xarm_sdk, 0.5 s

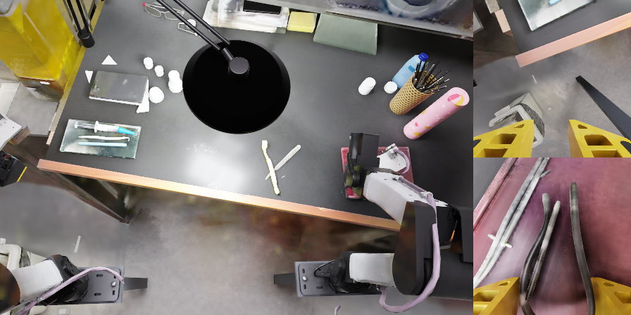R 258 -424 22, 27 -55 -79, -89 -45 1, 48. L 240 415 169, 22 -14 -97, -50 -86 1, 23. Camera 1 -1 873, 34 -7 -94, -3 -100 7
right.set_servo_cartesian([258.4, -423.6, 21.8, 179.5, -37.3, -63.2])
right.set_gripper_position(437)
left.set_servo_cartesian([239.9, 415.1, 168.8, 179.4, -15.0, -30.2])
left.set_gripper_position(211)

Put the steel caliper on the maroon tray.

right.set_servo_cartesian([264.3, -429.7, 23.5, 178.8, -38.7, -63.9])
right.set_gripper_position(566)
left.set_servo_cartesian([240.2, 415.2, 168.7, 179.5, -15.1, -30.3])
left.set_gripper_position(207)
